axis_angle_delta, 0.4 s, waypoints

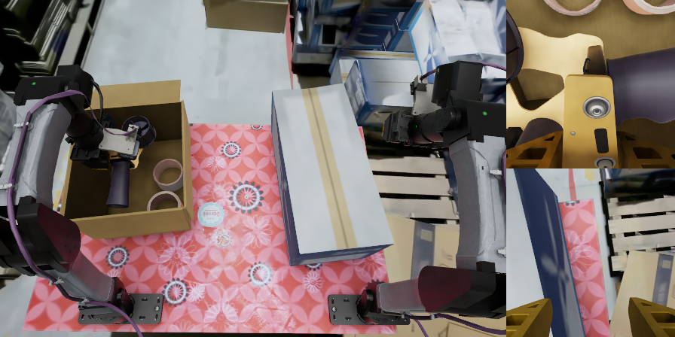R 364 -350 272, 48 -6 -87, -12 -99 0, 47. L 334 343 186, 1 -1 -100, -100 2 -1, 29. Camera -7 2 850, 43 -2 -90, 0 -100 2

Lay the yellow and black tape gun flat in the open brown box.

right position: 0.0 0.0 0.0; rotation: -0.40 -0.90 -0.15 0.1; gripper: 4.7
left position: 0.9 0.5 -3.8; rotation: 0.02 0.97 -0.24 1.9; gripper: 0.0
